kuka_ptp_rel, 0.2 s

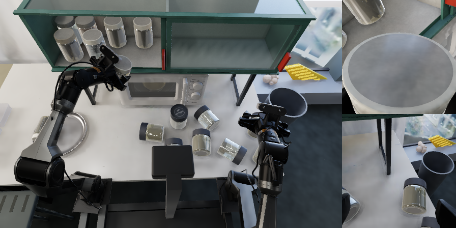R joints -14 29 -43 -6 50 7, 184 -352 297, 81 -27 -52, -32 -95 -1, 98. L joints -6 75 -77 -19 46 45, 364 175 347, 72 -39 -57, -62 -73 -30, 79. Camera -197 -5 918, 54 -3 -84, -1 -100 2

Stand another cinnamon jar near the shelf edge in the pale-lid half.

R: GRIP(99.2)
L: PTP_REL {A1 -2.39, A2 3.91, A3 -2.79, A4 -6.51, A5 -7.98, A6 -2.94}
L: GRIP(38.2)
